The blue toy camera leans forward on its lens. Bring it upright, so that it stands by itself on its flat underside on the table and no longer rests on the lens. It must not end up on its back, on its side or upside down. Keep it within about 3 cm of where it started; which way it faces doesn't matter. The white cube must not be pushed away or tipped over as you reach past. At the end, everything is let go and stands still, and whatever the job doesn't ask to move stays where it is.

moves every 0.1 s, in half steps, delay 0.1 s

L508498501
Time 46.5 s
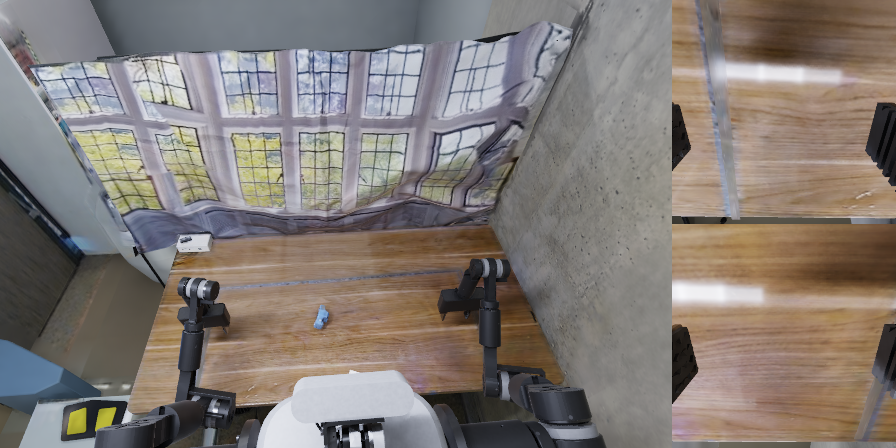C547 R607787407500600498600500507080e619767342 L393787395502600499600498509080e396768328

L514496501500502502500
L546490509504506504500
L573486513506508506500
L605484517506512506500
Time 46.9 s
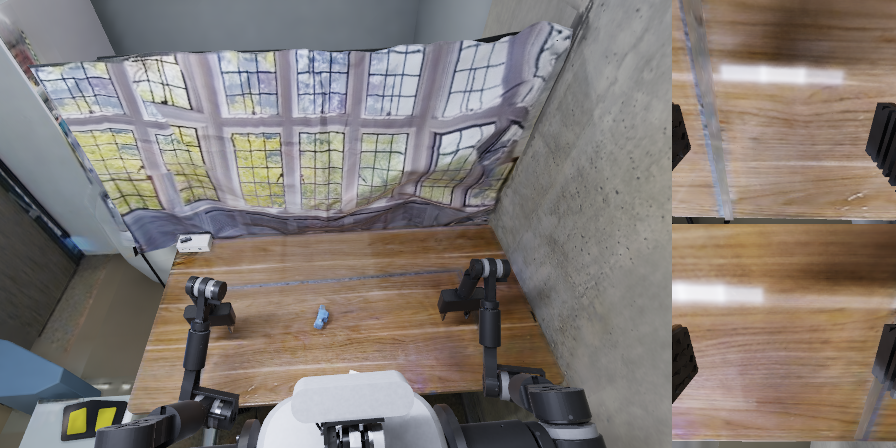C547 R607787407500600498600500507080e619767342 L400786396499600500600501506080e400767329

L627482520507514508500
L635482521507514508495
L637484519507514508495
L637488521507516510500
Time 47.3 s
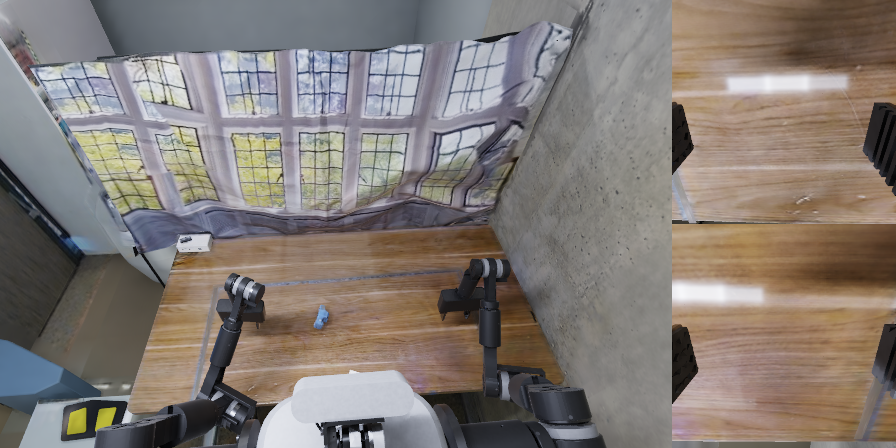C547 R607787407500600498600500507080e619767342 L425783400492600505600508498077e413766333

L637490519507516510500e544476529
L635494519507514508495e536470532
L629498522507516510495
L631504522507514510500
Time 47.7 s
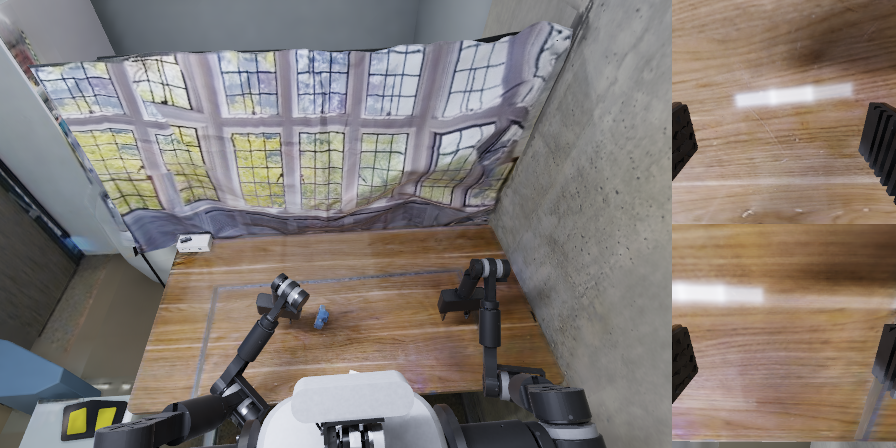C547 R607787407500600498600500507080e619767342 L454782404485598512598516488073e424760338

L631508522507514510500e548454537
L619514522507514510500e536450540
L599518526507512510500
L573522521506508506495
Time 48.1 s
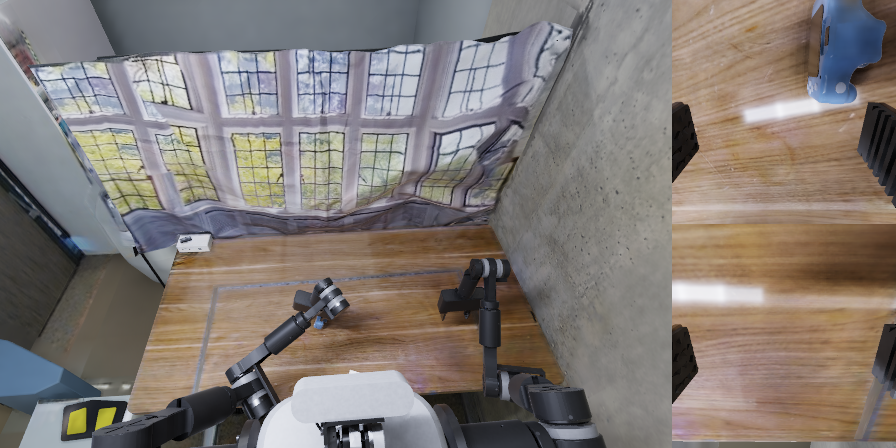C547 R607787407500600498600500507080e619767342 L480786410480596519595524480073e434752344

L551520513504506506495
L528514508e503476522
L508502506
L504498502
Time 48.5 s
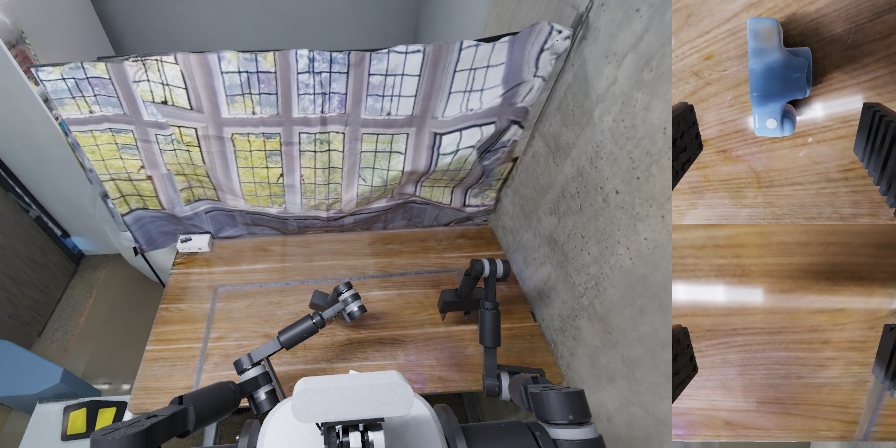C547 R607787407500600498600500507080e619767342 L490790412477595522593528477069e440747348

hold
hold
hold
L498504506
L497510512
